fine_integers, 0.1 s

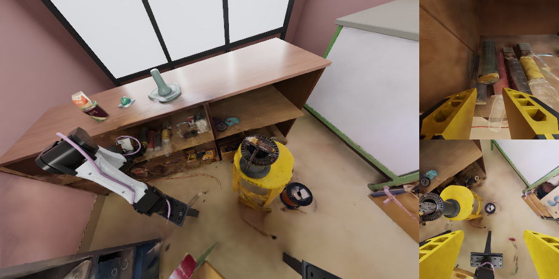R 277 -351 410, 46 2 -89, 2 -100 -1, 94. L 211 683 114, 71 52 -47, 59 -80 1, 41. Camera 55 5 661, 48 36 -80, 37 -91 -18
27681,-35150,40977,-30365,-281,-7422,9422,21053,68263,11369,-23257,-7696,-14025,4055

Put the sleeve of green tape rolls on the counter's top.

27686,-35144,40982,-30362,-286,-7426,9440,21821,69163,10949,-23172,-7767,-14051,5945
